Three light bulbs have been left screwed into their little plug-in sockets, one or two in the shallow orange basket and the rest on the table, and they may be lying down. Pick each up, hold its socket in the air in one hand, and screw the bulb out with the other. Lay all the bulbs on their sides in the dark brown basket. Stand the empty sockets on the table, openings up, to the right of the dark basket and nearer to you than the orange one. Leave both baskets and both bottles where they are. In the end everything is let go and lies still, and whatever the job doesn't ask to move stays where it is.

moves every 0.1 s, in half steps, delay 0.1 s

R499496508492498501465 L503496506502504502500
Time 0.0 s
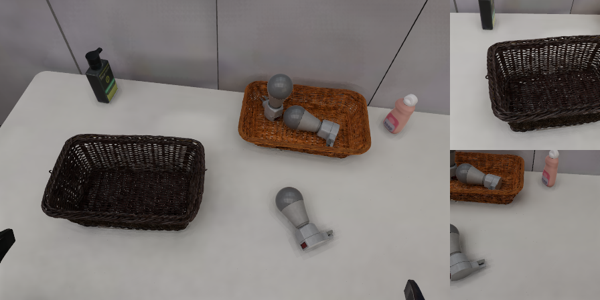C556 R570605272512548587599494490100 L422606292523549584597493477100

R496494517486494502465 L506492513503506506500
R493488535474490502479 L512482527507510509500
R491482548466486501500 L515474536510514513500
R488484560462484499500 L520468542512518512500
R485488567460482500500 L524466543512520512500
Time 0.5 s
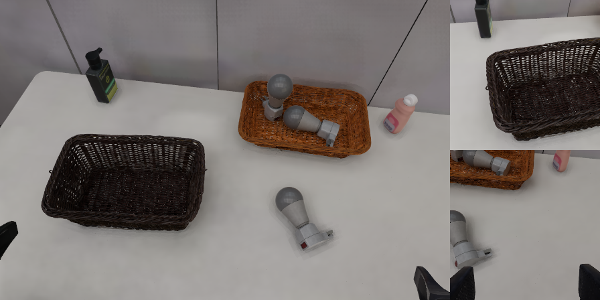C556 R569604277506561579600494497065 L424604295526548584596499472100

R482498573459484498500 L525462545514518512500
R481504580459484496500 L523458545516516512500
R488504554471488496500 L517466532513510508500
R481512553473488496500 L516468530513510508500
R474518560471486496500 L519468532513512508500
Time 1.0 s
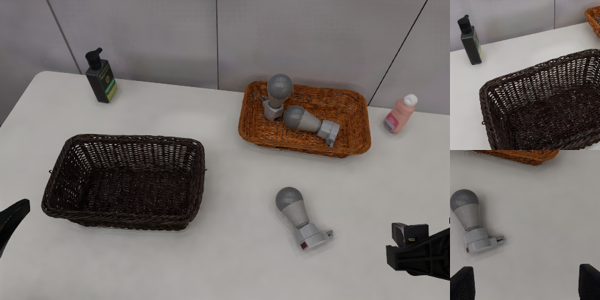C556 R565604291499580561599494508065 L428599303531544584592509461100

R476518556473488498500 L518470528513510506500
R476526556475490497500 L520468527513510506500
R472534559473490496500 L520468529513510508500
R470536559473490496500 L522470529513510506500
R468542557473490496500 L524470529513510504500
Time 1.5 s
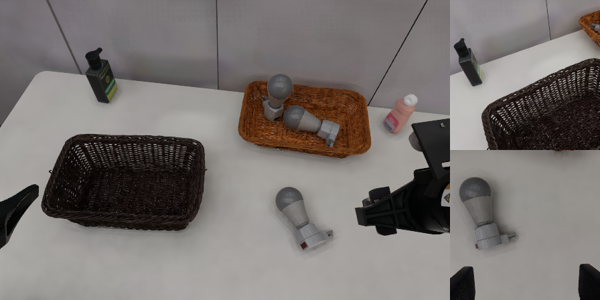C556 R560609303496590544598496518065 L431595307535541584587518455100

R467550553471490496500 L525470531513512504500
R467550549471490496500 L524472529513510504500
R466558543471488494500 L526472529513512504500
R461562540471488494500 L528474528513512506500
R464562533473488494500 L528474528513512506500
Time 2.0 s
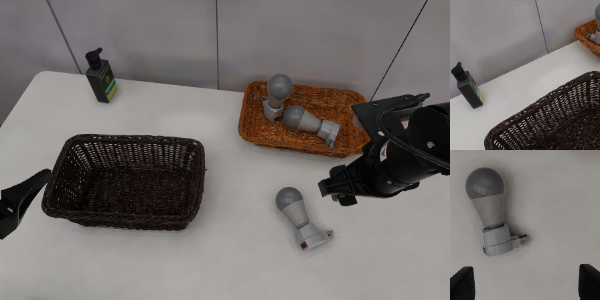C556 R553621314496597524597498526065 L436592312540537584583525450100

R463566526471488492500 L528476528513512508500
R462570520469488492500 L530476528513512508500
R466564515473488492500 L528478526513510508500
R473566508475490492500 L528480524513510506500
R476562503477490493500 L525482523511508506500
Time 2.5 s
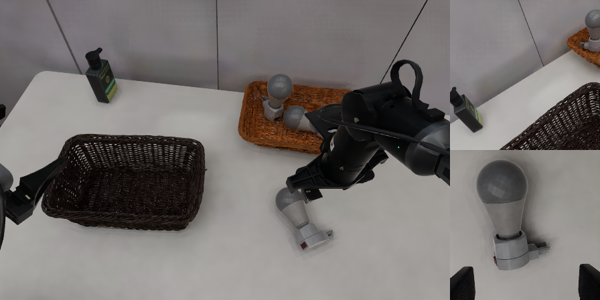C556 R545635319499600505594499534065 L441589317545533583577534445100

R480558501479492493500 L525484521511508505500
R484550500483492494500 L521484517508506503500
R488534500487494496500 L516486514506504501500
R494528499492494497500 L514488510506504501500
R496524499493496497500 L514488510506504499500
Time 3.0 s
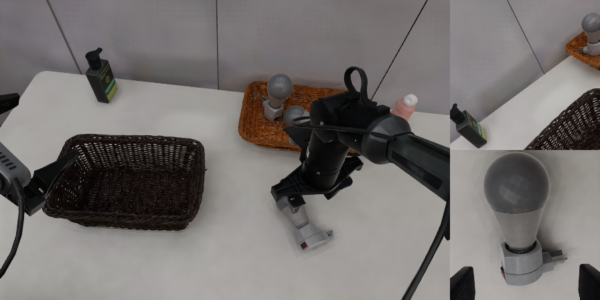C556 R542645319503600493593500538065 L445588320547532582572540443100

R496524499496496499500 L514488510
R496524501 L512490510504504499500
R498524498496496499500 L511492508
R497526496496496499500 L511490508504504499500
R497526496496496499500 L511490508
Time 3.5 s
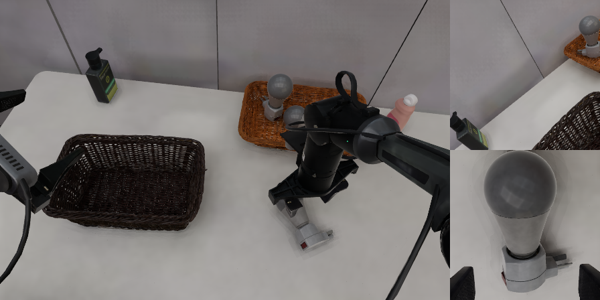C556 R541649319504599490592500539065 L447588320549531582570542442100

R497524496496496499500 L509490509
R499518496 L507490507
R499512496 L505490505
R500510498 L505490505
R500508498 L505490505
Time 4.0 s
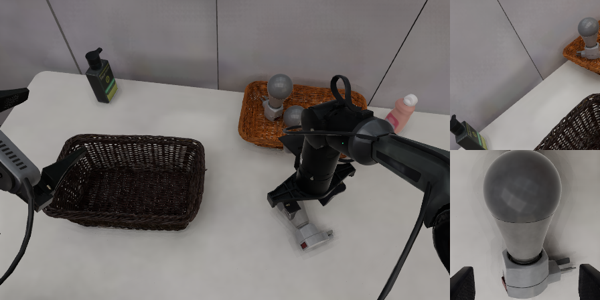C556 R541651318504599489592501539065 L447588321549530582569543442100

R500508498 L505490505
R500508498 L503492504
R500506498 L502494502
R500504498
hold
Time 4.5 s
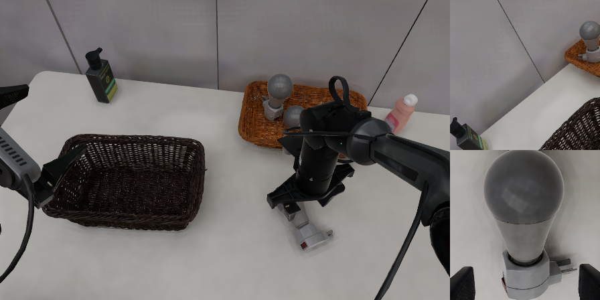C556 R541652318504599488592501540065 L448587322549529582570542443100

hold
hold
hold
hold
R503514495
R505528491
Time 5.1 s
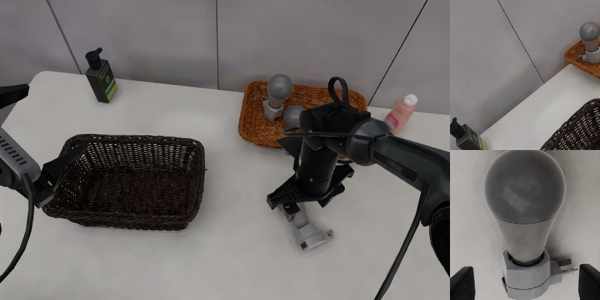C556 R541652318504599488592501540065 L448587322549529582570542443100

R508542485502500500500
R510546484
R510542486504500501500
R509534491
R507522495
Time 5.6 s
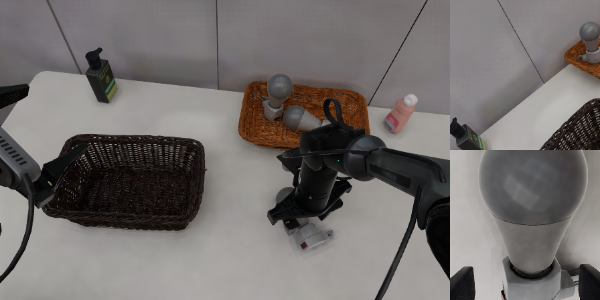C556 R541660314504599489591501541065 L448587322549529582570542443100

R508518499
R508516501
R508518501
R508518499502500500500
R508518499
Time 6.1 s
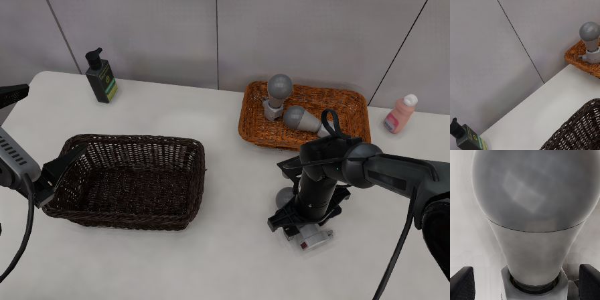C556 R542664313503599490591501541065 L448587322549529582570542443100

R508516499
R506510501
R506506501
R507502503
R507500503
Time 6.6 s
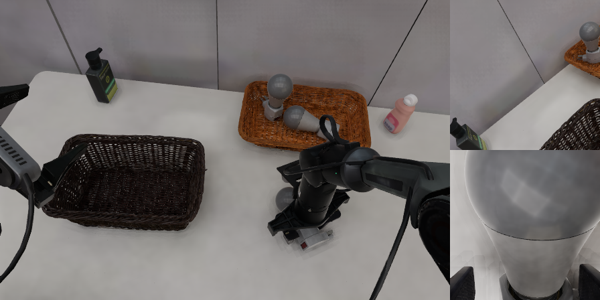C556 R542667313503599490591501542065 L448587322549529582570542443100

R506500501
R507500503
R506500501
hold
hold
hold
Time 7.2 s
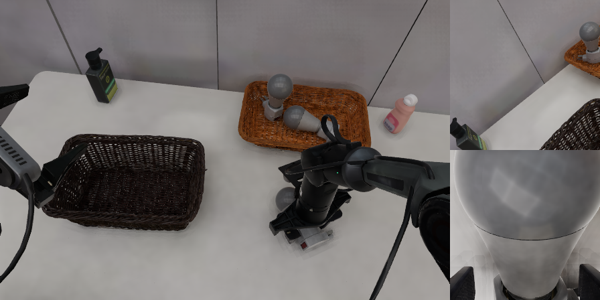C556 R543667313503599490591501541065 L448587322549529582570542443100

hold
R500500500502502500460 L500500500500500502476
R500500500502502500460 L500500500500500502476
R498500500502500500460 L500500500500500502488
R498498500500500500460 L498502500
R498498502500500500460
